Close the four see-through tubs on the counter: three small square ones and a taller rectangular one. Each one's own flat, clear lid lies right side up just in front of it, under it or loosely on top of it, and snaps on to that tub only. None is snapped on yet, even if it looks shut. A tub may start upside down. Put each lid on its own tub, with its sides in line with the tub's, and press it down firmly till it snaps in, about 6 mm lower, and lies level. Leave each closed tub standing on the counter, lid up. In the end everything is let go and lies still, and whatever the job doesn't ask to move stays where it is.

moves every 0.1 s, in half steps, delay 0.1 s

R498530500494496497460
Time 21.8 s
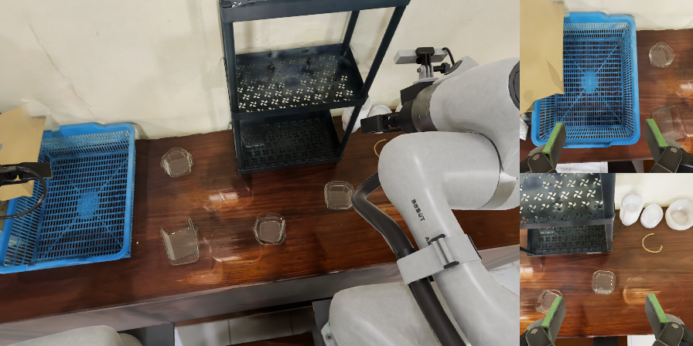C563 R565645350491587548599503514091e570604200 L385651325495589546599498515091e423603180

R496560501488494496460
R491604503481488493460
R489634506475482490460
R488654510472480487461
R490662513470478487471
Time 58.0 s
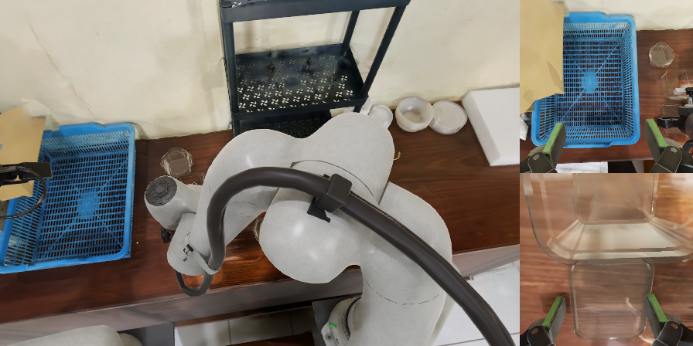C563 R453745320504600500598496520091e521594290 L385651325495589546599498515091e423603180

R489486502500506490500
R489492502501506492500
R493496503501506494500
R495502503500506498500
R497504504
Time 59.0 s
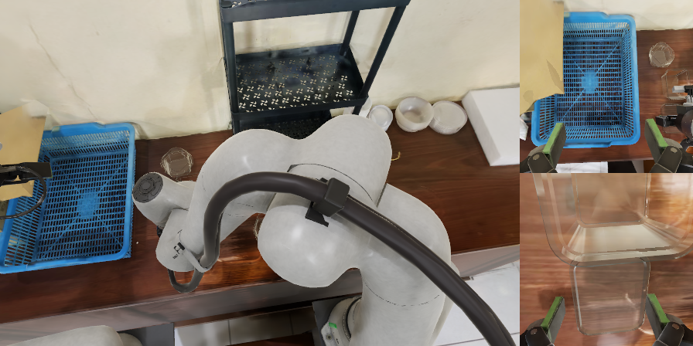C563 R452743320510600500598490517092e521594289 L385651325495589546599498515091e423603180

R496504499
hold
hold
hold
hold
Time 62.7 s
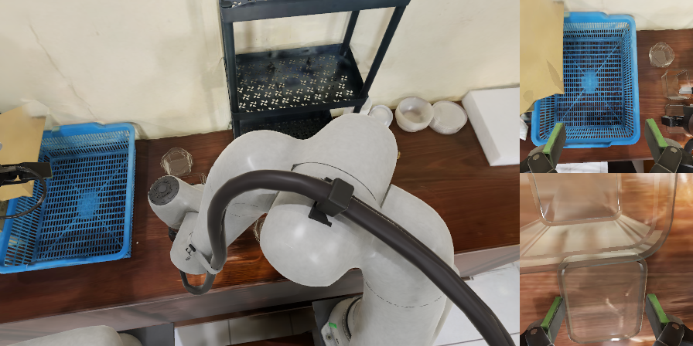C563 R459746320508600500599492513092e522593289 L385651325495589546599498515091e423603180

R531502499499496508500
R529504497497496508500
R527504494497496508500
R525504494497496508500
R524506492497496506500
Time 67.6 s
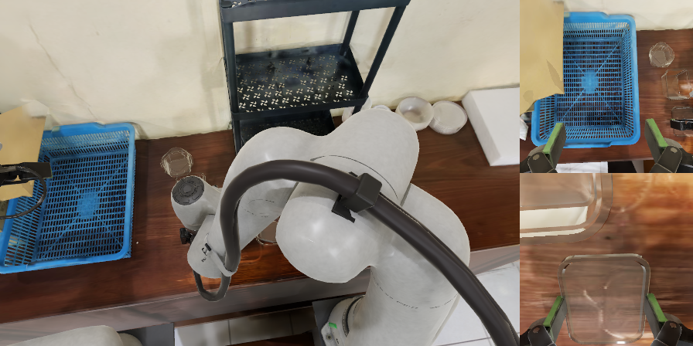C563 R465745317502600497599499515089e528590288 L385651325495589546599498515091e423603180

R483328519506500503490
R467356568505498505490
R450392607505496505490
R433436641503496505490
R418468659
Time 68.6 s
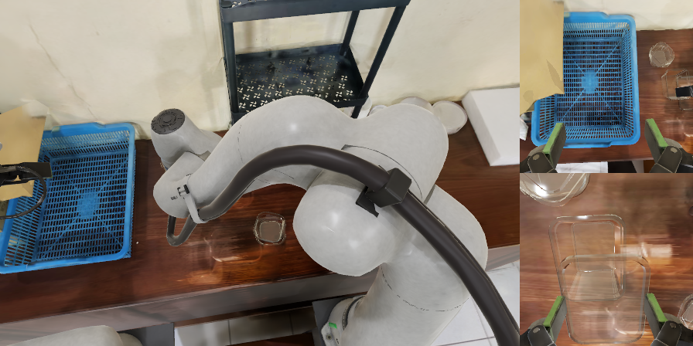C563 R454724345500600498598501518089e532589290 L385651325495589546599498515091e423603180

R465512543
R470498534
R473488532506498501490
R475482530508500501490
R475480530508500501490
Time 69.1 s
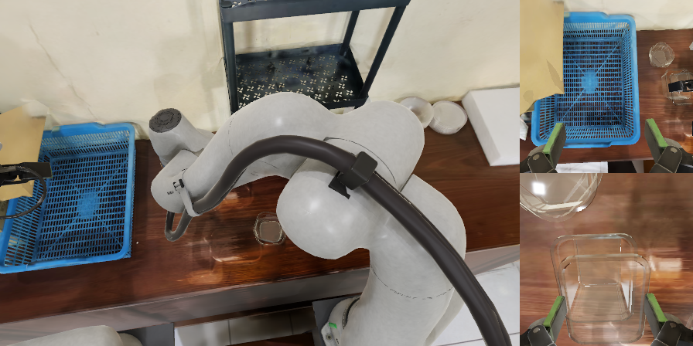C563 R452729348501600496598500518089e528593295 L385651325495589546599498515091e423603180

R477480531508500501490
R477480531508500501490
R480484525
R486492514
R491498505
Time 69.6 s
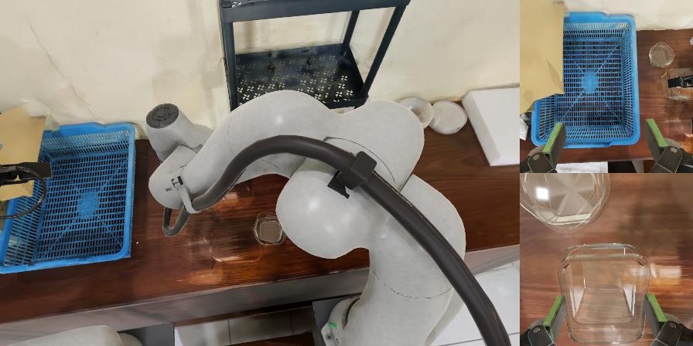C563 R450726351499600499598501519089e528593295 L385651325495589546599498515091e423603180

R496502497
hold
hold
hold
hold
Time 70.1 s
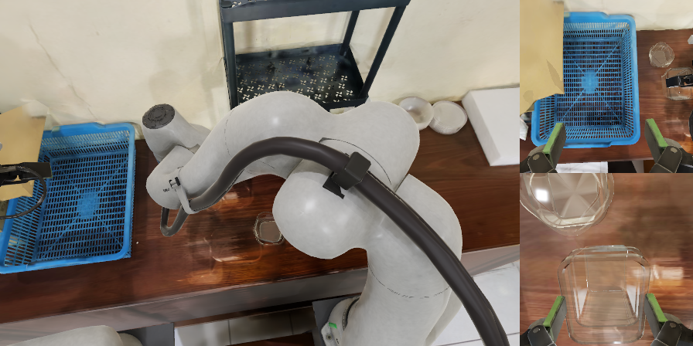C563 R449727351500600500598500519089e527593295 L385651325495589546599498515091e423603180

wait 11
R500506500
R498512502
R498514502
R498520502
R498528502
R497536504
R495540503
R493540505
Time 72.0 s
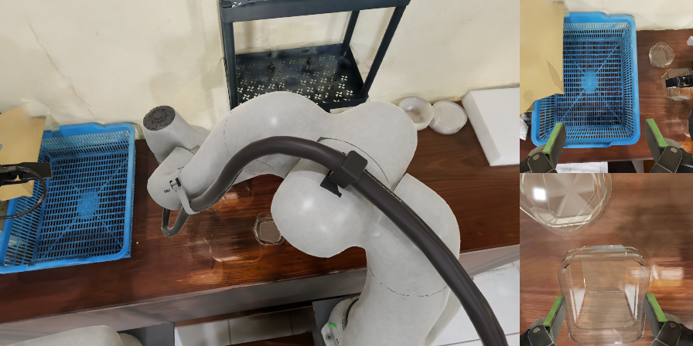C563 R450729351501600499598499519089e527594296 L385651325495589546599498515091e423603180

R491540507
R491540507
R491542507
R491548507
R491556507
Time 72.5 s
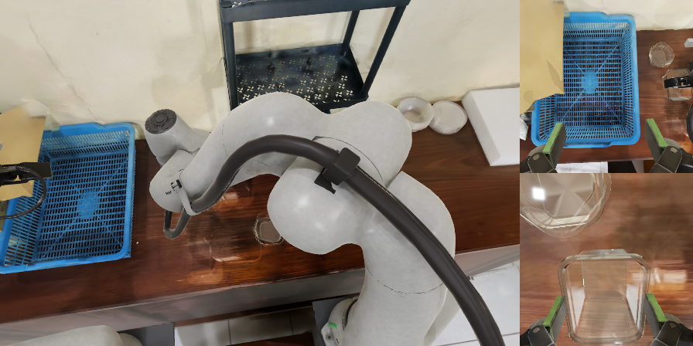C563 R450731351501600499598499519089e526595297 L385651325495589546599498515091e423603180

R491560507
R491560507
R493568505
R493576505
R493584505
R493592505
R493600505
R500500500500500500490
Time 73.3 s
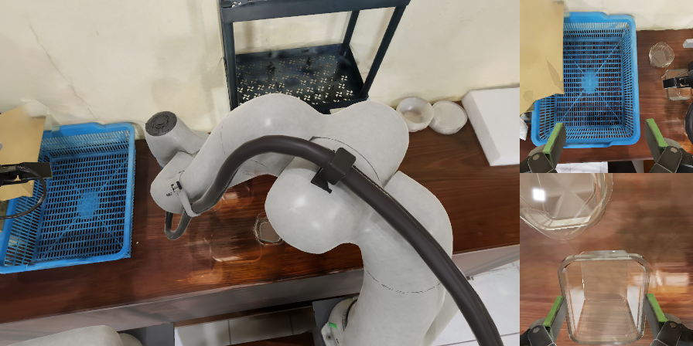C563 R450732351501600500598499519089e525596297 L385651325495589546599498515091e423603180

hold
hold
hold
hold
R500504500500500500514 L514520516498498500460
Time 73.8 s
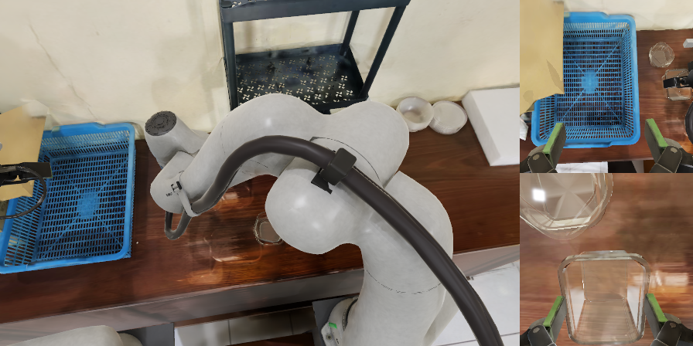C563 R450732351501600500598499519089e525595297 L385651325495589546599498515091e423602181

L529540535494496499460
R502472498 L553572561490492498460
R505440497 L571598584486488496460
R541412474500502500500 L579614600483486493466
R574394453500504502500 L582622606483486493476
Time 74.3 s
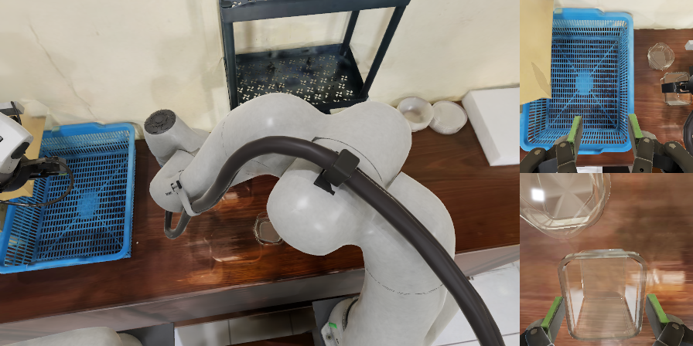C563 R450729352502600500598498519092e527594295 L392659332493590542598498519052e422596188

R615408425500506502500 L580624608481486493486
R649430407500506502500 L581620610481486493500
R668450402500506502500 L581616614481484493500
R675460405499506504500 L582616617483484493500
R678462425501506506500 L580616616483484493500
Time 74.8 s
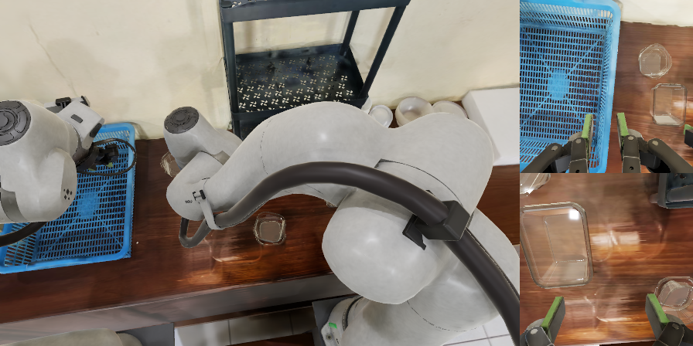C563 R470717340504600499599496513092e541582280 L407681348492595532596499527032e419581216

R679460444503506509500 L574618617483484493500
R681458471505506509500 L572618619483484493500
R680456487507506509500 L572618621483484493500
R681454497505506507500 L572622619485484493500
R678454500505504507500 L572626619485486493500
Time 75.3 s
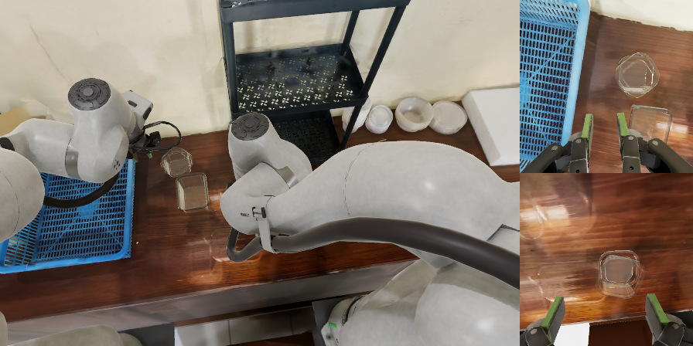C563 R502711333503600498600497506092e560577260 L422701365492598520593500536032e416578251

R678454504503504505500 L562624603487488494500
R677456506505504505500 L553620586489490494500
R675456506506504503500 L533602560492492497500
R675458508506504503500 L518582541496494499500
R673458506506504503500 L504554527
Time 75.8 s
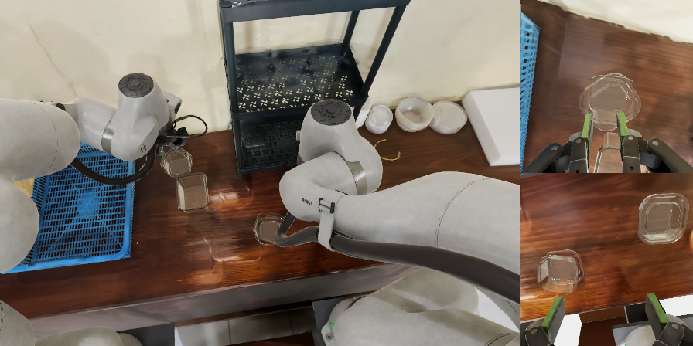C563 R535704335502600497600498499092e573580241 L433722378495599512591500541032e410587279

R673460506506504503500 L499532520
R674464504506504501500 L497514516
R674466502504504501500 L496504514
R674468502504504501500 L496500512
R674466504504504501500 L496500510
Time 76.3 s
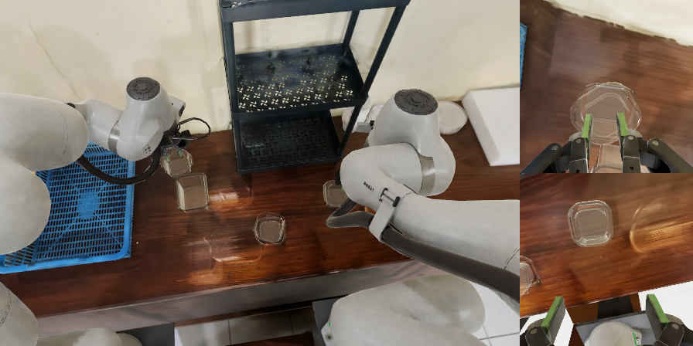C563 R567698336500600498600500493092e575585228 L433728380495599511591500542032e410591285

R675464508502504500500 L497502508
R679462509502504498500 L497502508
R666466511 L497502506
R652472510498502498500 L499502504
R624478510
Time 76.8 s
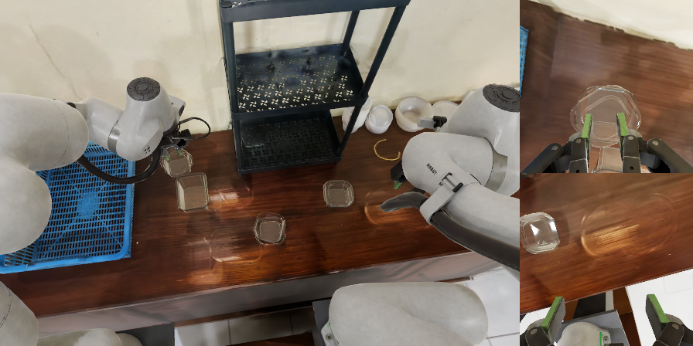C563 R597692336499600501599501487092e573585226 L433728381494599512591500543032e410591285

R602484510
R575488510497498495500
R555492509499496496500
R537494508499496496500
R527494506499494496500
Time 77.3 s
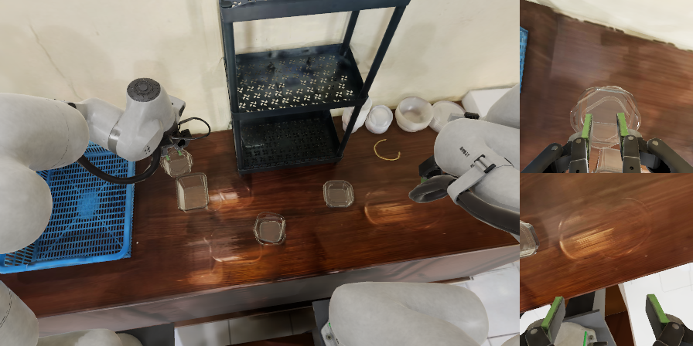C563 R611690336498600500599502484092e573583230 L433728381494599512590500543032e410591285

R523494506499494496500
R521494505501494496500
R521494505501494496500
R519494505501496496500
R517496505
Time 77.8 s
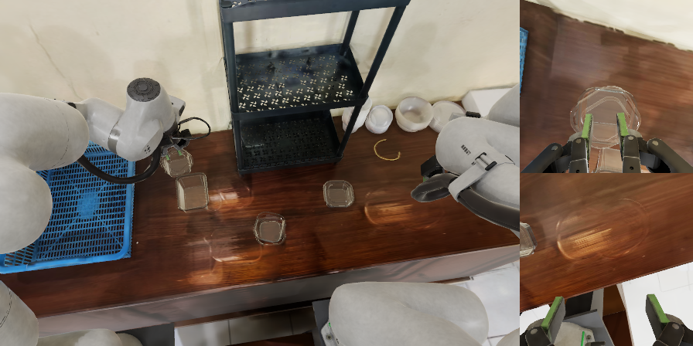C563 R612690337499600499599501485092e573583231 L433728381494599512590500543032e410591285

R512498504
R508500503
hold
hold
hold
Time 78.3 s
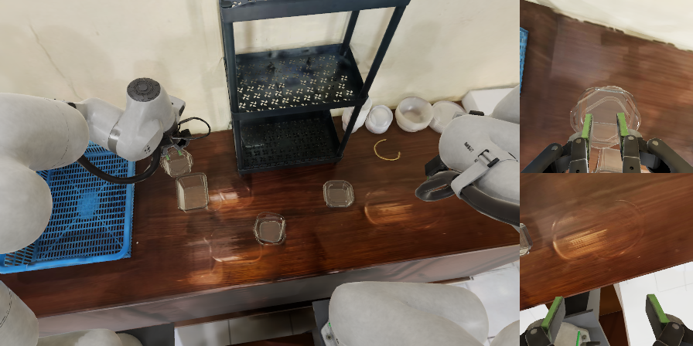C563 R614689337500600499599500486092e573582233 L433728381494599512590500543032e410591285

hold
hold
hold
hold
hold
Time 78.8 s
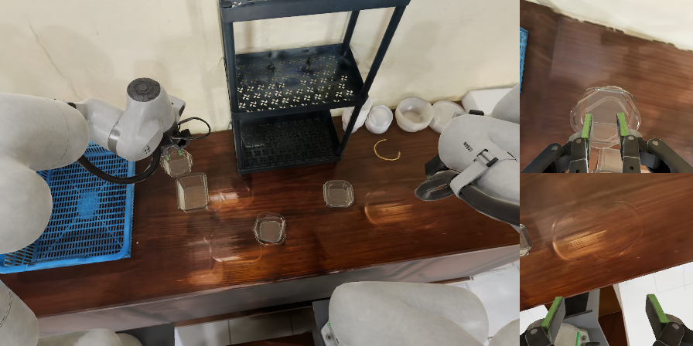C563 R614689337500600499599500486092e572582233 L433728381494599512590500543032e410591286

hold
L500506500
R496502499 L502510500
R496502499 L502516500
R496502499 L502518502
L502520502
L502520502
L502518502
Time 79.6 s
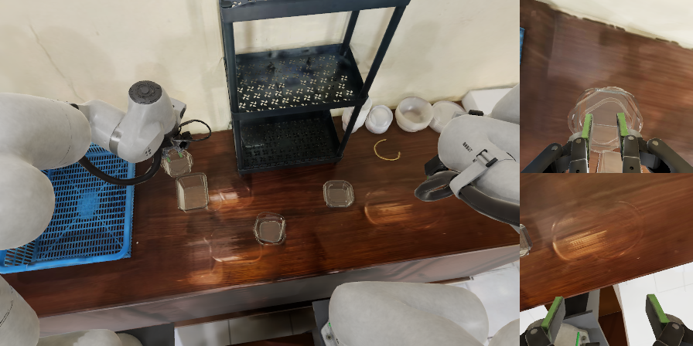C563 R614689337500600499599500486092e572582233 L433730381494599512591501542032e410592287

L502518502
L499518504
L499518504
L499518504
L502520502
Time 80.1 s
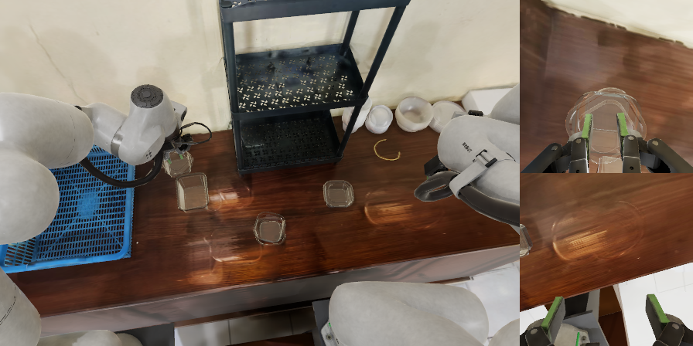C563 R614690337500600499599500486092e572582233 L433733381494599512591500542032e410594289

L502524498
L502530498
L500500500
L500500500500500500500
hold
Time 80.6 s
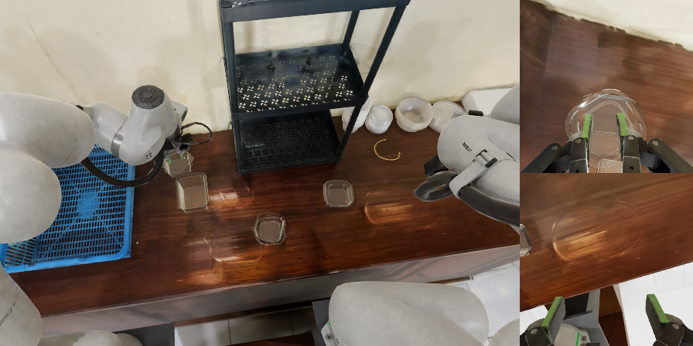C563 R614690337500600499599500486092e572582233 L433734382493599513591501542032e410594289

L501502496
L501502496
L501510492
L502516490
L502520488498500498500
L502526486
L505526485
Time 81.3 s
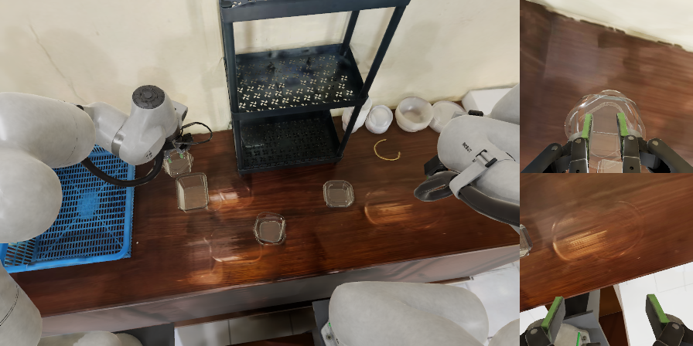C563 R614689337500600499599500486092e572582233 L433734382493599513591501542032e410594289

L505526485496506497500
L505526485496512497500
L505526485496526497500
L507526485496540497500
L507526485496548497500
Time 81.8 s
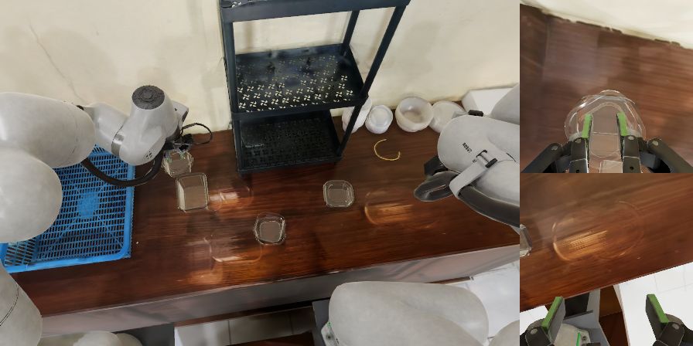C563 R614689337500600500599500486092e572582233 L433734382494599514593501537032e410594290

L507526485496552497500
L507526483496554497500
L507526481496556497500
L507526479495556495500
L508526477495556495500
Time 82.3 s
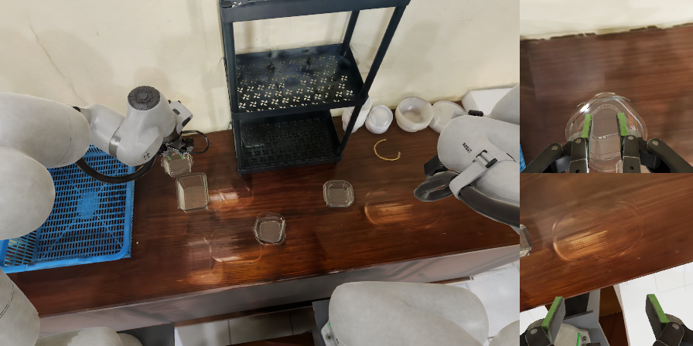C563 R614689337500600500599500486092e572582232 L434734383497599515600502506032e407595290

L506526477494556497500
L506526477494556497500
L504524474494540497500
L502524476494524497500
L502524476494514497500
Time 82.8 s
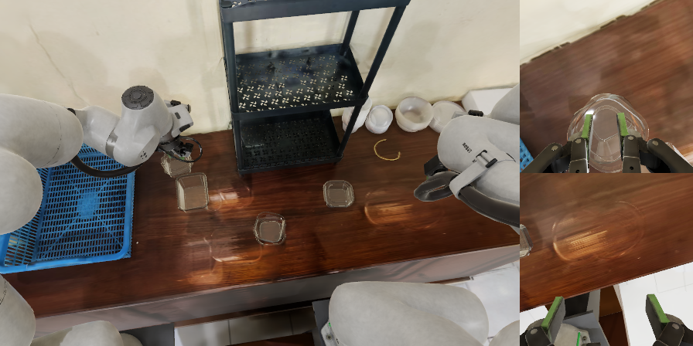C563 R614689337500600500599500486092e572582232 L435734384502599515597501477032e403596291

L502524476494510497500
L502524476494508497500
L500524476494506497500
L500524476494504497500
L500524476494504497500
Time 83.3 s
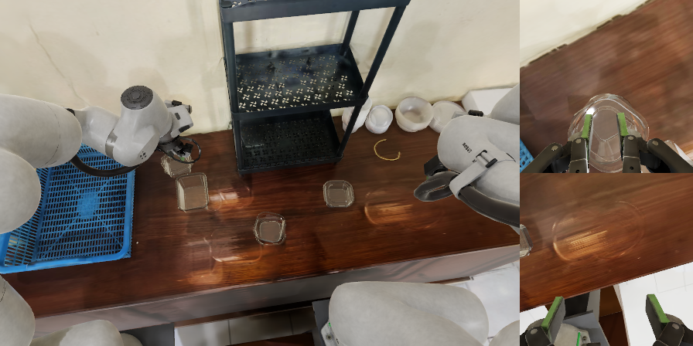C563 R614689337500600500599500486092e572582232 L435734384503599515597501474032e403596291

L501532472494504497500
L501538470494504497500
L501544466494504497500
L502548464494504497500
L502548464494510497500
L504548462492514499500
L506548462492528499500
L508548461492540499500
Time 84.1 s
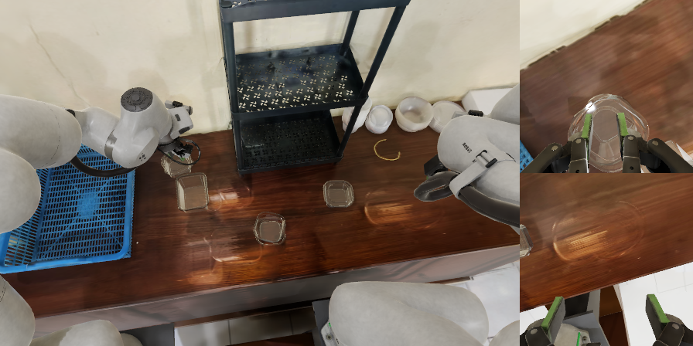C563 R614689337500600500599500486092e572582232 L435734384503599516596502471032e403596291

L511548459490548496500
L511548459490550496500
L511548459488546496500
L509548459488544496500
L507548459488532496500
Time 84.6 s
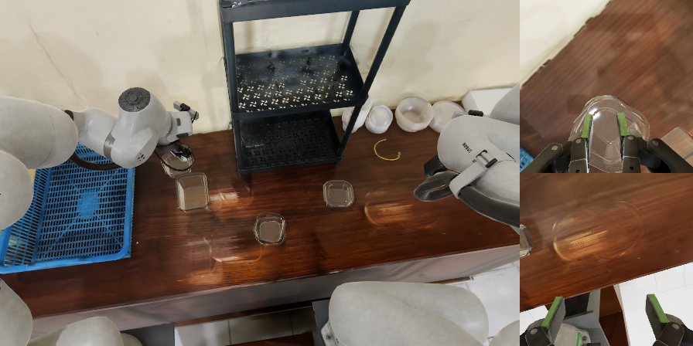C563 R614689337500600500599500486092e572582232 L436734384506599516585504448032e400596291

L505548458488522498500
L505548458488514498500
L503548458488510498500
L503548458486508498500
L503548458486506498500
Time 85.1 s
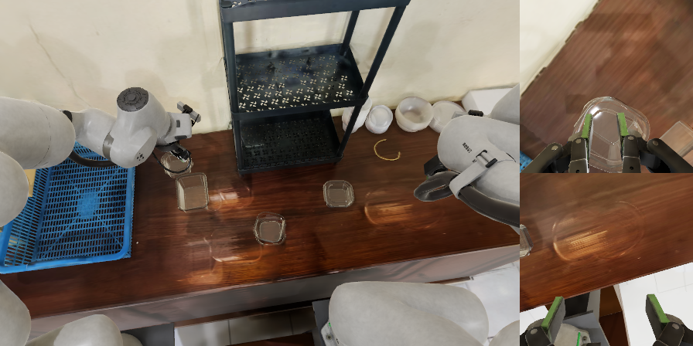C563 R614689337500600500599500486092e572582232 L437734384507598516581504441032e398597291

L503548458486506498500
L503548458486506498500
L505548458486518498500
L505548456486530498500
L507548457486540498500
L507548455486544500500
L504530462486534500500
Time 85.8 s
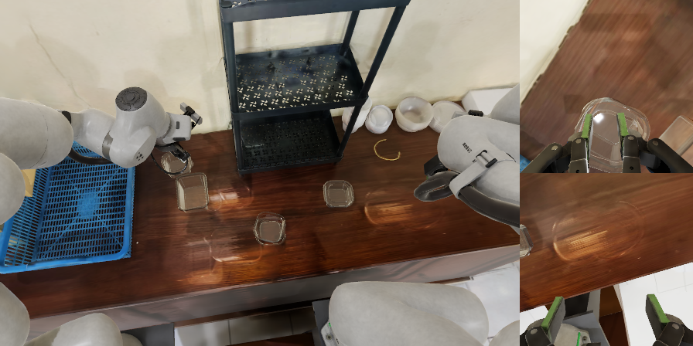C563 R614689337500600500599500486092e572582232 L437734384509598516573504432032e397597291

L503512468486522500500
L498494473486506500500
L495476479486496498500
L493474483490470498500
L490474486492448499500
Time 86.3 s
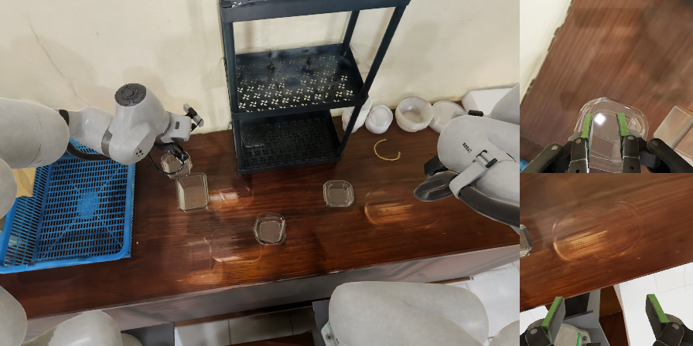C563 R614689337500600500599500486092e572582232 L438733382510599512569501428032e395598291

L486476486494430501500
L485478481495422503500
L485480479497428504500
L487478478499436504500
L489480480500452502500
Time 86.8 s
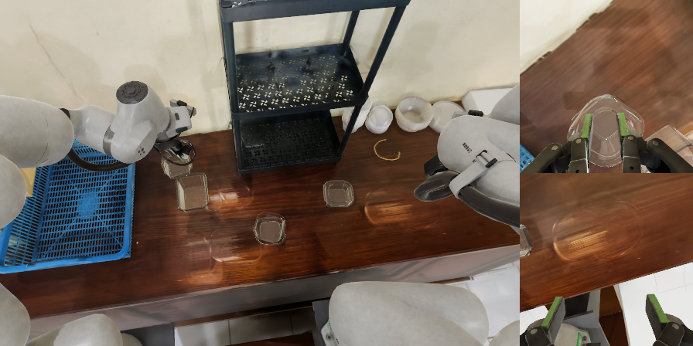C563 R614689337500600500599500486092e572582232 L436732383506599512592499461032e399596290

L489480482502464502500
L490484484502478500500
L492486485502488500500
L494486485500494500500
L496486485
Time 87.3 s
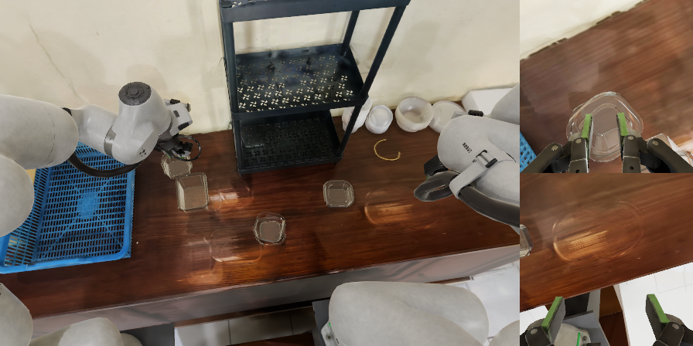C563 R614689337500600500599500486092e572582232 L435731382503599513597500478032e402594288

L498486486
L498488486
L498490489
L499494494
hold
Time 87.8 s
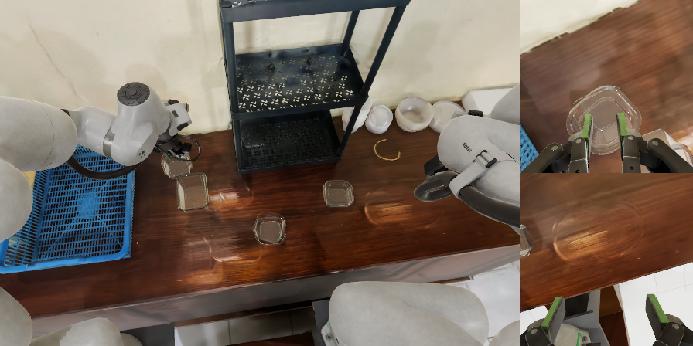C563 R614689337500600500599500486092e572582232 L435730380503599513598500480032e403593287

hold
L500504502
L502504502
L501504504
L502504502
L502504502
L502504502
L502504502
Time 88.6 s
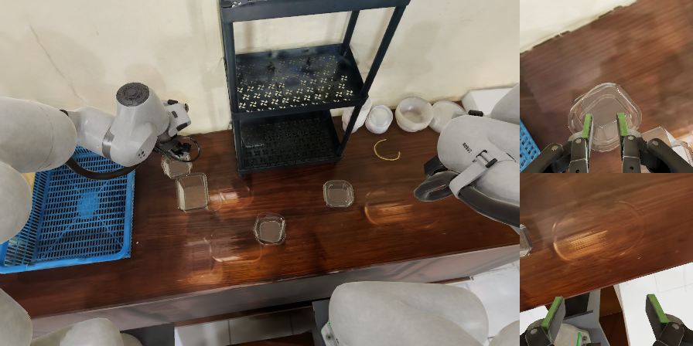C563 R614689337500600500599500486092e572582232 L435729380503599513598500479032e404592286

L502504502
L502504502
L502504502
hold
hold
L499498504
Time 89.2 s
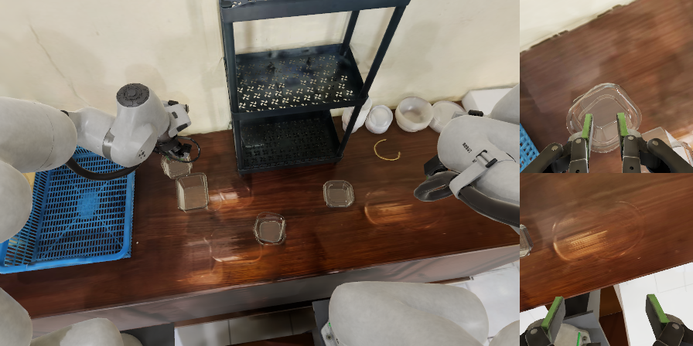C563 R614689337500600500599500486092e572582232 L435730380503599513598500479032e404592286

L499498504
L499498504
L499498504
hold
hold
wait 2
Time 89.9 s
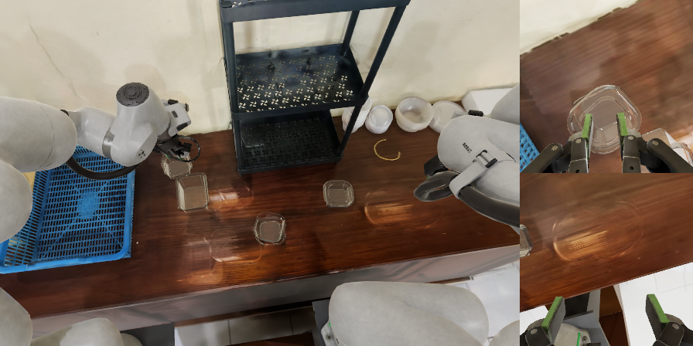C563 R614689337500600500599500486092e572582232 L435730380503599513598500479032e403593287

hold
L499508496
L499514494
L499520494
L499524496
L501526496
L501526496
L503526494504512501500
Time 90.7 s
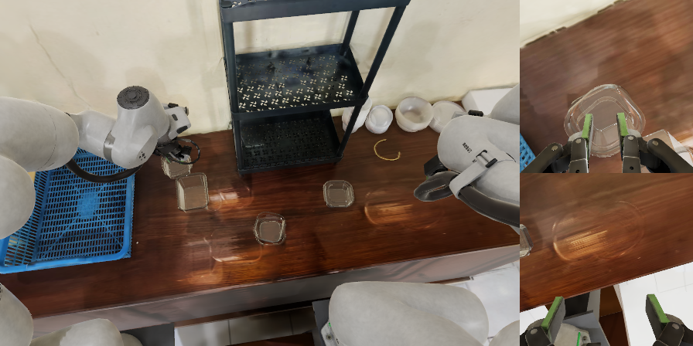C563 R614689337500600500599500486092e572582232 L435733379504599511598499479032e403594288

L503528492502522500500
L504534488502530500500
L505542485500534498500
L503546482500526498500
L503552480499518496500
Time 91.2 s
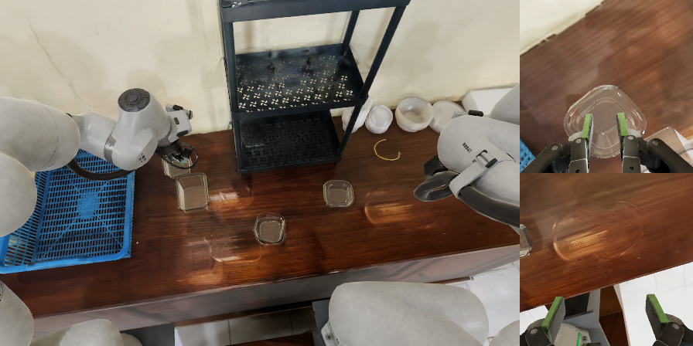C563 R614689337500600500599500486092e572582232 L435735380504599512594500467032e403595289

L504550478498510498500
L502558472498506498500
L503566470496504497500
L503572468
L500500500500500500500
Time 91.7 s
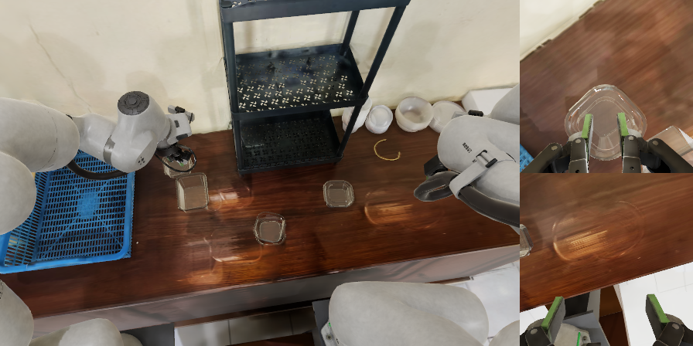C563 R614689337500600500599500486092e572582232 L435735380505599514592501461033e402595290

hold
L500504498
L501504496
L501504496
L499516492
L500526488
L500532486
L501538484
L501542482
L501548480
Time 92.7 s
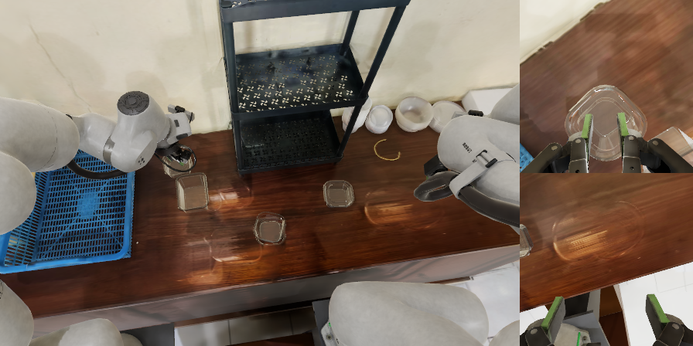C563 R614689337500600500599500486092e572582232 L435735380505599515592501461033e402595290

L500552478
L500554478
L500556476498502500500
L500556474496506499500
L501558472496512499500
